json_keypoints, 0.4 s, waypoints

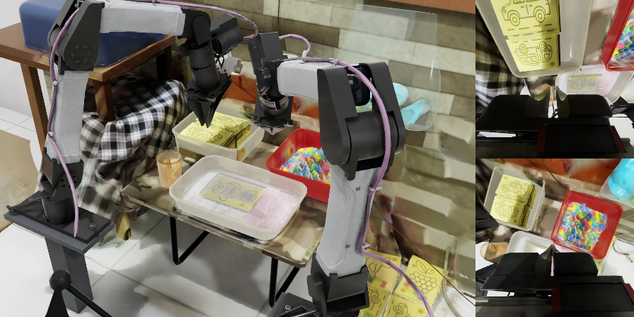R 319 -35 165, 70 26 -67, 32 -95 -4, 0. L 328 141 131, 26 -5 -96, -6 -100 4, 13. Camera -569 -419 721, 74 39 -55, 48 -88 1
{"right": {"points": [235.1, -66.0, 244.6, 315.8, -25.1, 165.1, 322.2, -44.0, 164.4]}, "left": {"points": [297.2, 147.9, 246.2, 327.5, 125.1, 131.2, 329.5, 157.8, 129.9]}}

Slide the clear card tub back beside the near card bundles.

{"right": {"points": [232.1, -78.7, 241.9, 316.5, -44.3, 163.3, 322.1, -63.5, 163.4]}, "left": {"points": [324.6, 152.0, 232.1, 347.0, 138.5, 114.6, 350.5, 158.2, 114.7]}}
